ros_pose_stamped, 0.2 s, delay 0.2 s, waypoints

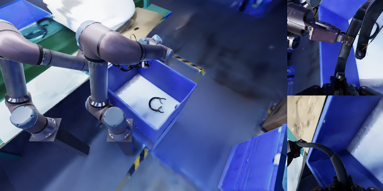R 478 -299 108, -12 65 -75, -11 -76 -64, 21. L 550 -219 159, 29 -69 -66, -43 53 -73, 16. Camera -303 -409 941, 53 0 -85, 1 -100 0
right_pose: {position: {x: 0.4779, y: -0.2989, z: 0.1075}, orientation: {x: -0.935, y: 0.031, z: 0.073, w: 0.345}}
right_gripper: {position: 0.0206}
left_pose: {position: {x: 0.5505, y: -0.2188, z: 0.1588}, orientation: {x: -0.267, y: 0.872, z: -0.408, w: 0.042}}
left_gripper: {position: 0.0164}

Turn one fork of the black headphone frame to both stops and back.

right_pose: {position: {x: 0.4772, y: -0.2990, z: 0.1084}, orientation: {x: -0.934, y: 0.034, z: 0.077, w: 0.347}}
right_gripper: {position: 0.0000}
left_pose: {position: {x: 0.5500, y: -0.2185, z: 0.1588}, orientation: {x: 0.139, y: 0.902, z: -0.347, w: 0.215}}
left_gripper: {position: 0.0000}
